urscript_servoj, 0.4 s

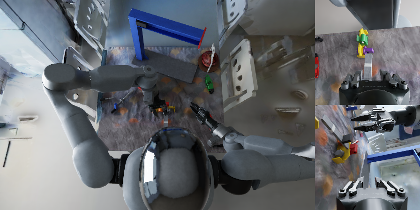R joints -22 11 -82 123 -25 -14 35, 347 -143 133, 74 61 -27, 34 0 94, 28. L joints -26 -55 88 -104 -8 -26 56, 293 20 111, -35 -26 -90, -6 96 -26, 45. Camera -8 28 1217, 31 1 -95, 2 -100 -1
servoj([-0.3788, 0.1889, -1.4285, 2.1400, -0.4419, -0.2459, 0.6081]) # right
rq_move(184) # right
servoj([-0.4505, -0.9647, 1.5308, -1.8239, -0.1440, -0.4452, 0.9733]) # left
rq_move(142) # left

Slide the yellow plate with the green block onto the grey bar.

rq_move(182) # right
servoj([-0.3963, -1.1987, 1.5325, -1.6153, -0.4473, -0.4966, 1.1903]) # left
rq_move(141) # left
